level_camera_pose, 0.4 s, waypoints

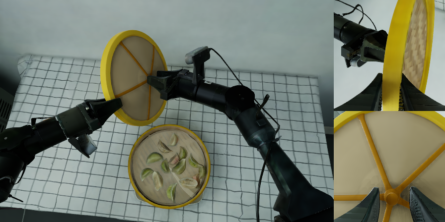R -31 487 293, -85 27 45, 52 52 67, 33. L -126 463 209, 82 20 54, -53 64 56, 13. Camera 773, -1 93 38, 100 1 0
R492622323415527545552552567033 L469616302582520554447564556013

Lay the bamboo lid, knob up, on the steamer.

R491622323415528545553552567000 L469616302582521553447564556000
